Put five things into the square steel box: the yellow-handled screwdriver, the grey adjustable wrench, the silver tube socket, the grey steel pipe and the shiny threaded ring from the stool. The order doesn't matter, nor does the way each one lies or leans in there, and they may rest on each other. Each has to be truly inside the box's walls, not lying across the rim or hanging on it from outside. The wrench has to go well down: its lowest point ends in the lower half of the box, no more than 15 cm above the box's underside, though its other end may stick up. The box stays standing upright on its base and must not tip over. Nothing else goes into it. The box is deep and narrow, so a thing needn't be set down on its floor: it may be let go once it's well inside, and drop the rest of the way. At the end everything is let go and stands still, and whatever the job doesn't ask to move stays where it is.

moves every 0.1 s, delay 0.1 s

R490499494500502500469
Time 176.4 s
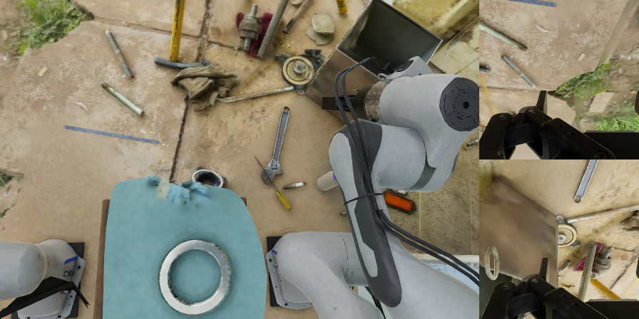C573 R579666331496590543400498496087e572617183 L376663325498588547400498499088e392619175

R480498488499504500469
R468497480499506501471
R459496474499507501481
R458496472500507502490
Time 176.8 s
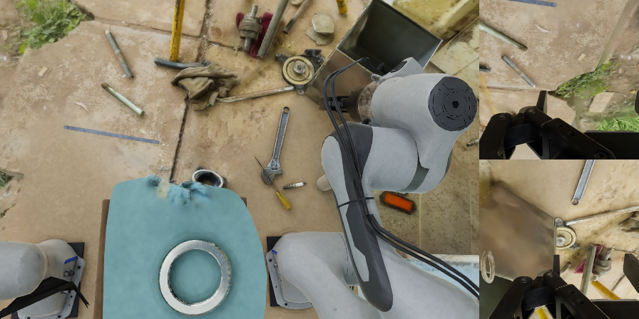C573 R575666328498591542400498499062e571619181 L376663325498588547400498499088e392619175

R458496469500507502500
R458497467500508502500
R457497466500508502500
R469498474500506502500
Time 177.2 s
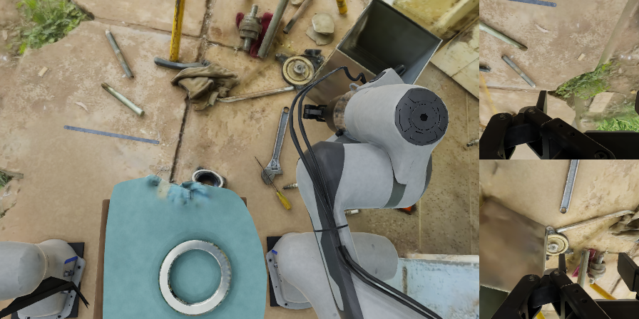C573 R561664320500591541400497507056e570627175 L376663325498588547400498499088e392619175

R470498473500506502500
R468497471499507502500
R463495468499508502500
R471495474499506502500
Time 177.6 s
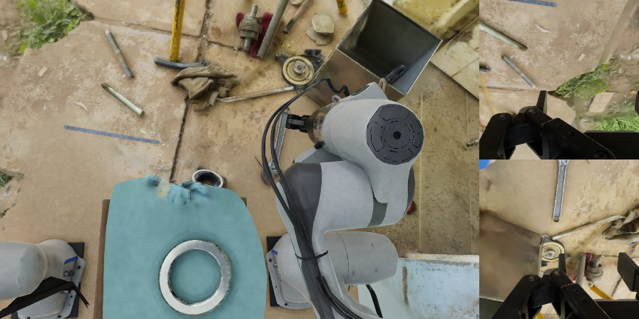C573 R554663314501592540401496513056e570632172 L376663325498588547400498499088e392619175

R471490472499506502500
R470488470498506503500
R465485465497507503500
R472488473498506502500
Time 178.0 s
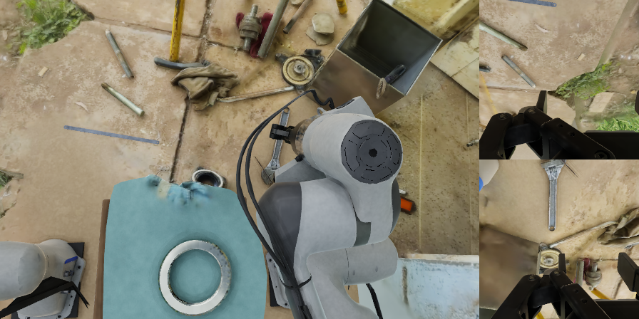C573 R546661306502592538402494519056e571637169 L376663325498588547400498499088e392619175

R474486471497506503500
R474485467496506504500
R471481462495507505500
R477484470497505503500
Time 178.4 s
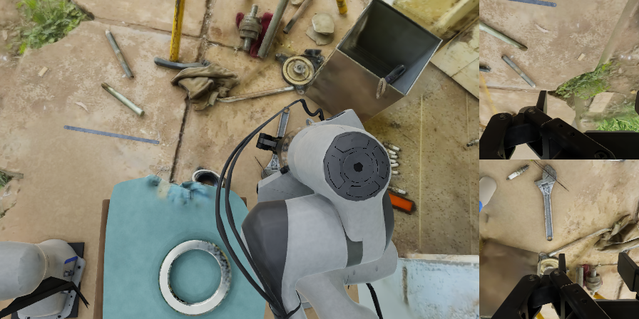C573 R539657298502594535403492525056e571640168 L376663325498588547400498499088e392619175

R478483468497506503500
R479482465496506504500
R476479460495507505500e504504498
R481483469497505504500e506502499
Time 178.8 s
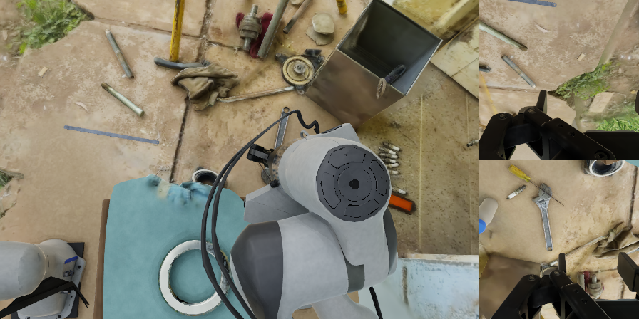C573 R534652289500595532405490530056e571641167 L376663325498588547400498499088e392619175

R481483466496506503500
R482483463496507504500
R480480457495508504500
R484484467497506503500
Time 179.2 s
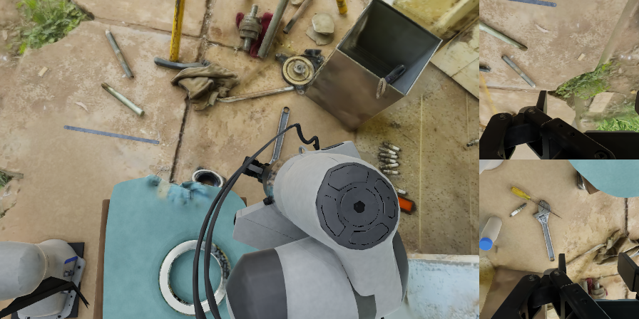C573 R530647279499596528408488537056e573642167 L376663325498588547400498499088e392619175

R484484465497506502500e503503499
R484485462497507502500e503503499
R482484455496508503500
R485487464497506502500
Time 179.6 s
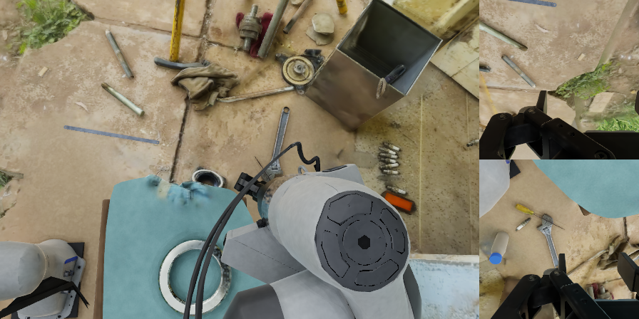C573 R527642270498597525411487543056e573643167 L376663325498588547400498499088e392619175

R485489463497508501500
R483492460497509501500
R481493454496511501500e498506498
R484494465498509500500e501504499
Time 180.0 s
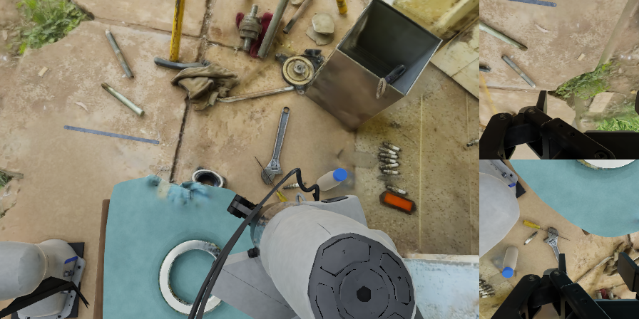C573 R524639259498598522414487550056e574644166 L376663325498588547400498499088e392619175

R482499464498510499500
R480505462497512498500
R476509456496514498500
R481507467497511498500e496505498
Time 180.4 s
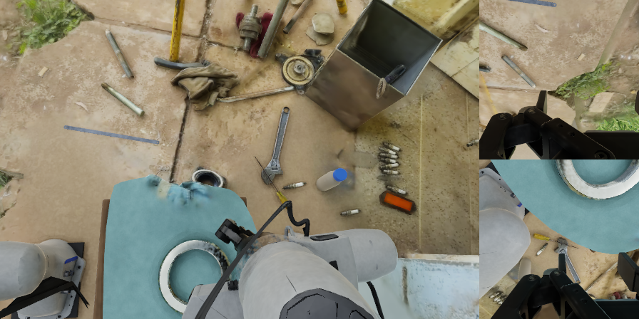C573 R520638248501598520420489559056e573645166 L376663325498588547400498499088e392619175

R480512469498512498500e495507498
R479518470497513497500
R475524465496515497500
R481519473497512497500
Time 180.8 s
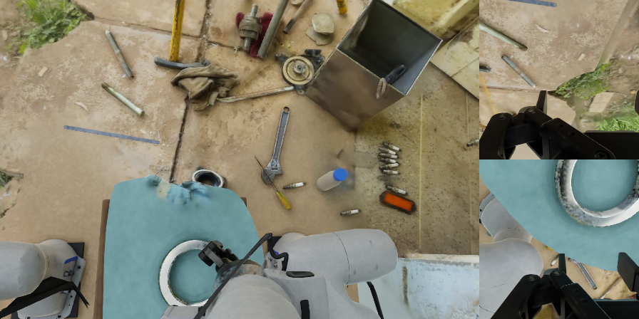C573 R514642239506598517427493568056e572647165 L376663325498588547400498499088e392619175

R482520475498512497500e497507498
R484520478498512498500e499506498
R484521477498512498500
R486520478497510498500
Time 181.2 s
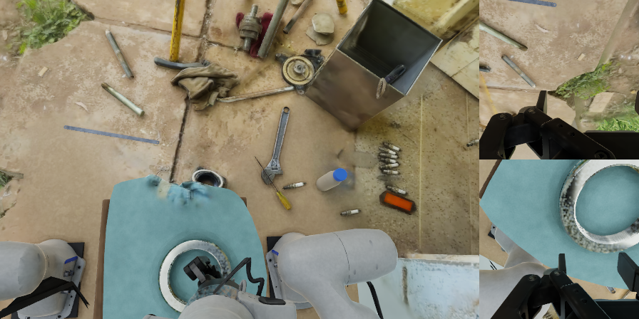C573 R509648233511598514435496576056e571649164 L376663325498588547400498499088e392619175

R489516481498508499500e507500500
R491513484498506499500e511498500
R493512485498505500500
R494511486498504500500
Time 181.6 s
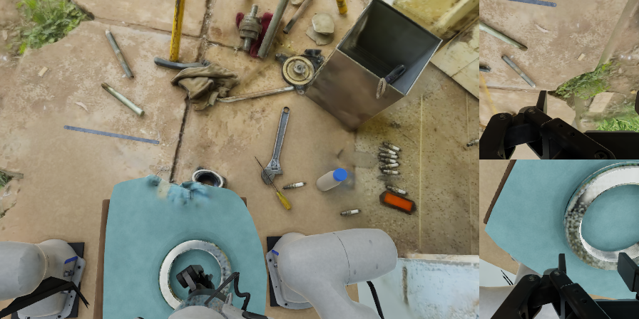C573 R507652228514598513442498581056e571650164 L376663325498588547400498499088e392619175

R494511488498504500500e515492502
R494511490497504500500e516491503
R494512490497504500500
R493511491497503501500
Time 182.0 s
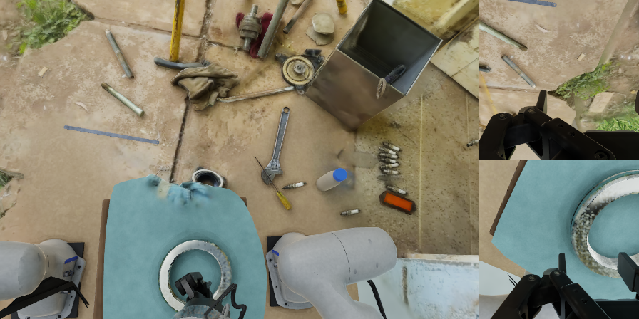C573 R506654225515598512445498584056e574650164 L376663325498588547400498499088e392619175

R493509494497502501500
R494507497e514489504
R495506498e513489504
R495505499
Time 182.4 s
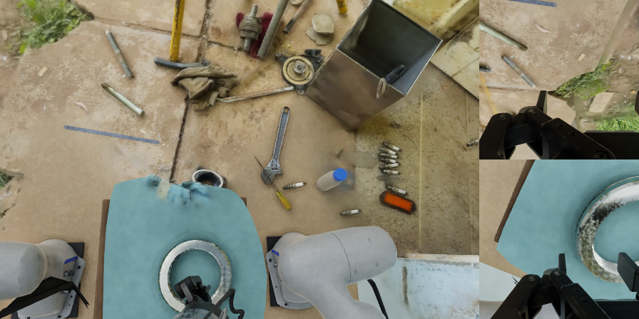C573 R506656224516598511447499585056e575650164 L376663325498588547400498499088e392619175

R495505499
R495504500
R496504500
R497503500
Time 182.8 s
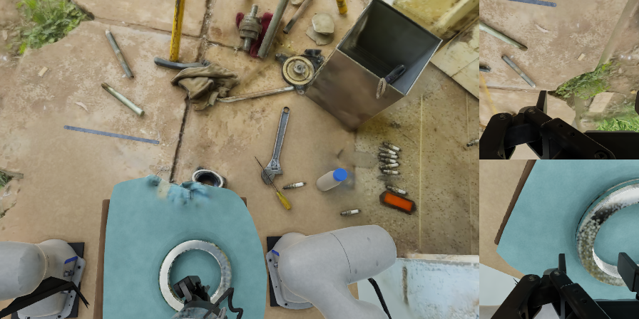C573 R505656224515598510447500585056e577648165 L376663325498588547400498499088e392619175

R498502499
hold
hold
hold
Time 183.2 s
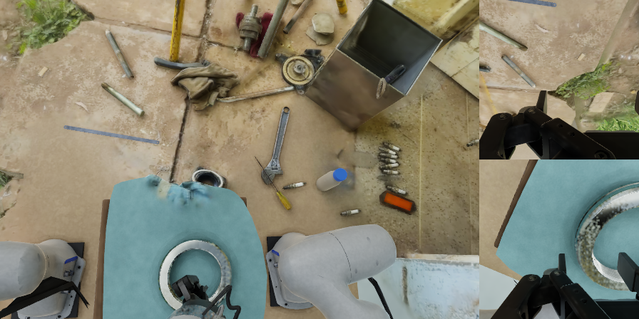C573 R505657223515598509447501585056e578647165 L376663325498588547400498499088e392619175

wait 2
R500502500
R500505500
R501508500
R501511500e513501501
R502510500e516500501
R502511499
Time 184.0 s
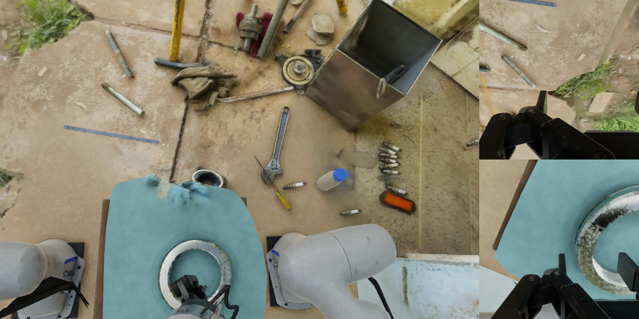C573 R504659223515598509447501585056e579647165 L376663325498588547400498499088e392619175

R503510499
R502510500
R501511501e513497503
R501510501e514496503
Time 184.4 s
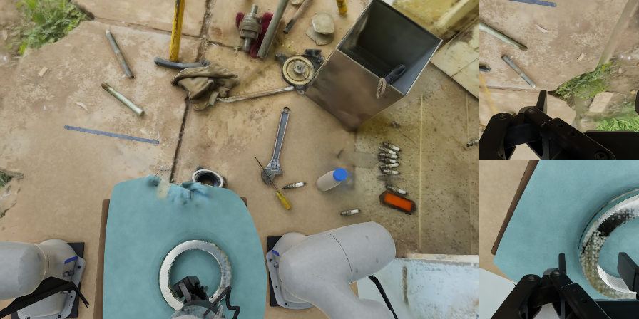C573 R505662223515598509447500585056e583647166 L376663325498588547400498499088e392619175

R501510500
R501509499
R501510500
R500510501e511495504
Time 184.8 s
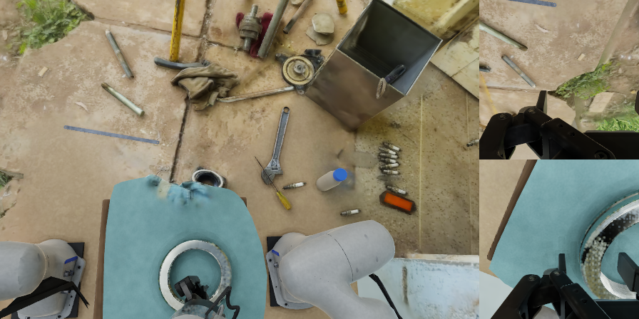C573 R505665223515598510447500585056e586647166 L376663325498588547400498499088e392619175

R500509501e512494504
R500508500
R501506499
R501506500
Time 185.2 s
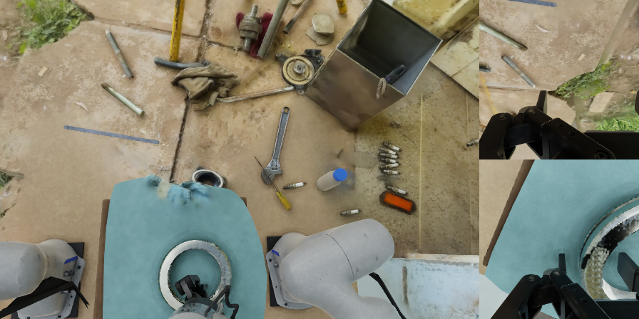C573 R505667223515598510447499585056e588647167 L376663325498588547400498499088e392619175

R500506501
R500500500
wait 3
R500497500
R500494500
R500494500
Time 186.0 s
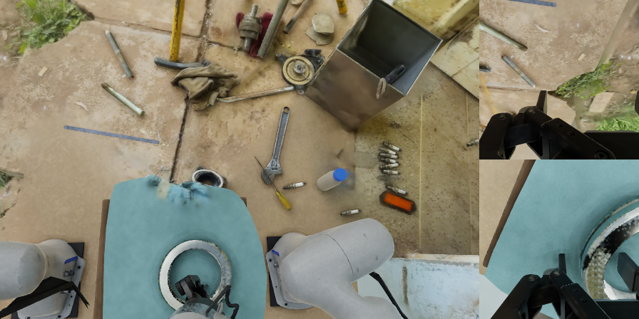C573 R505668223515598510447500585056e589646167 L376663325498588547400498499088e392619175

R500494500
R500494500
R500495500
R500495500
